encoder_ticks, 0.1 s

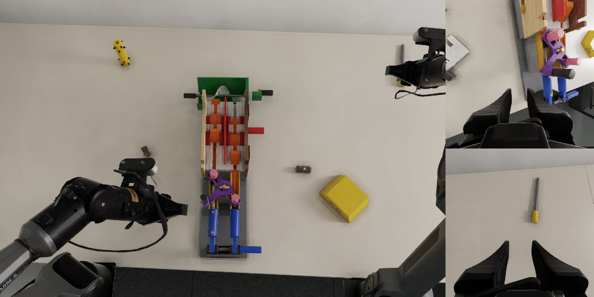R joints -16 117 -92 13 42 -18, 497 -409 128, 47 -2 -88, -9 -100 -2, 32. L joints -33 62 -29 -23 45 -12, 146 138 126, 14 -40 -91, -10 -92 39, 23. Camera -3 12 840, 38 3 -93, 5 -100 -1
1862,3374,998,2193,2525,1838,32,1668,2750,1714,1787,2561,1910,23

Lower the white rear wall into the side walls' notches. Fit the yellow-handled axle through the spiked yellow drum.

1849,3467,914,2163,2510,1876,32,1630,2742,1709,1817,2572,1960,23
